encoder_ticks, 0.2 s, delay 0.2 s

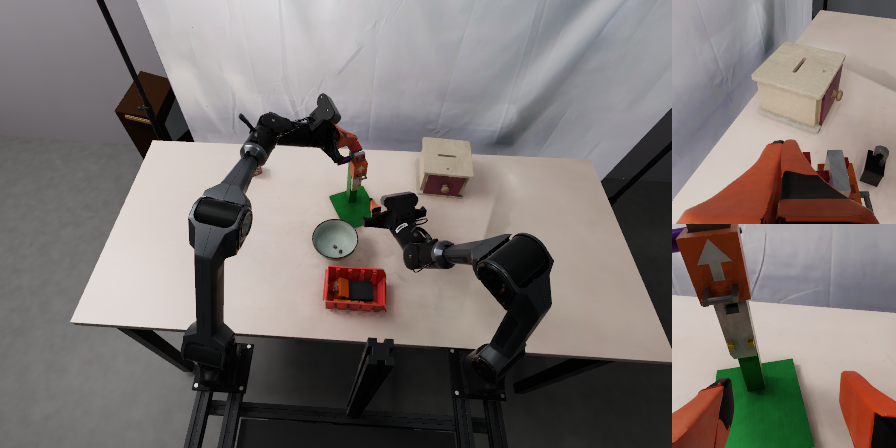R joints 38 104 -39 29 -42 -13, 396 -83 152, 90 27 -34, 27 -96 -5, 62. L joints -14 123 -108 -67 55 85, 505 14 267, 35 -84 -42, -92 -38 -1, 0. Camera -193 48 943, 54 0 -84, 2 -100 2
2480,3229,1605,2374,1567,1904,62,1888,3450,814,1289,2676,3019,0

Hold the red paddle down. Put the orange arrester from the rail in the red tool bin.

2484,3222,1521,2337,1617,1870,64,1884,3454,820,1280,2665,3030,0
